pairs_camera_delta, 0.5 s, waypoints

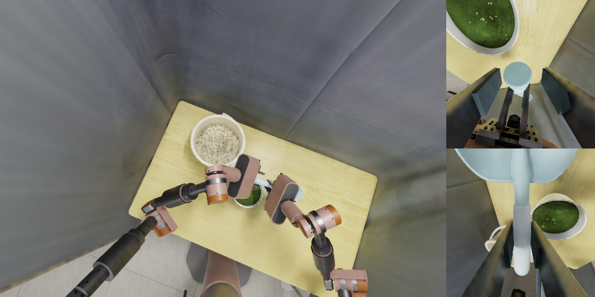R 174 137 884, -13 -23 96, -37 92 17, 18. L 133 119 875, 54 20 81, 34 -94 1, 50. Camera 1117, 0 -18 -98

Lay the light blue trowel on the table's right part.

R: position x=+41 y=+12 z=+13 rotation rx=-6.1 ry=+2.1 rz=-5.1 grip=-18 | L: position x=-67 y=-53 z=-17 rotation rx=+6.6 ry=-10.7 rz=+16.0 grip=+21
